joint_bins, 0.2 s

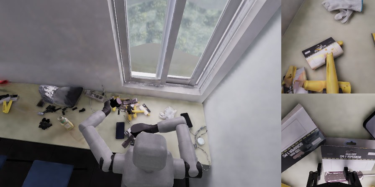R joints 77 -3 -110 -93 0 50 59, 285 108 22, 17 6 -98, 64 76 15, 47. L joints -74 43 99 -68 -45 16 -48, 508 155 50, 12 -56 -82, -98 -21 0, 28. Camera -99 48 1328, 54 3 -84, 8 -100 1

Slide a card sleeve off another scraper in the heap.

136 131 133 120 130 131 135 169 125 130 127 124 127 132 127 0
